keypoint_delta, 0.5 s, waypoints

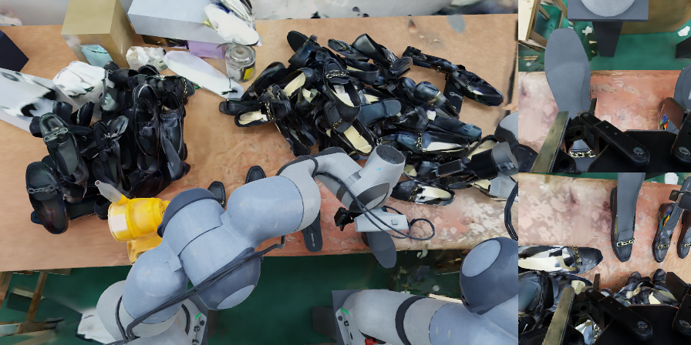R 558 876 342, -50 87 2, -87 -50 -3, 88. L 319 976 215, 1 95 -31, -100 -1 -6, 88. Camera 1123, 1 92 38, 100 -1 0

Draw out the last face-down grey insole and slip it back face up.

R507507506503498491509506493 L568525504508504502508500514
